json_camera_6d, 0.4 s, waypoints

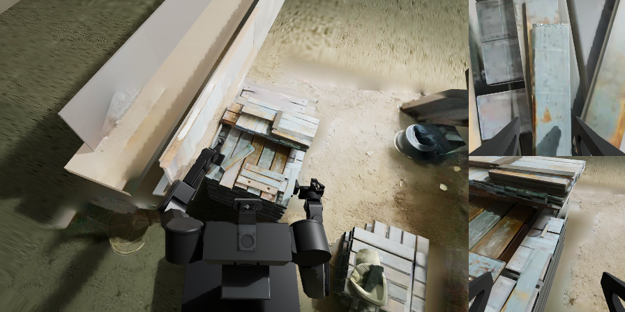R 370 133 1288, 3 -63 78, 100 4 -1, 99. L -91 12 1429, 23 10 97, 86 44 -25, 50. Camera 1288, 1 -50 -86
{"right": {"position": [0.370, 0.133, 1.288], "rotation": [0.024, -0.775, -0.631, 0.999, 0.036, -0.006], "gripper": 0.099}, "left": {"position": [-0.091, 0.012, 1.429], "rotation": [0.448, -0.894, -0.018, 0.864, 0.438, -0.248], "gripper": 0.050}}

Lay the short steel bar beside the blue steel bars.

{"right": {"position": [0.370, 0.133, 1.289], "rotation": [0.024, -0.775, -0.631, 0.999, 0.036, -0.005], "gripper": 0.099}, "left": {"position": [-0.085, 0.019, 1.438], "rotation": [0.440, -0.898, -0.021, 0.868, 0.432, -0.246], "gripper": 0.050}}
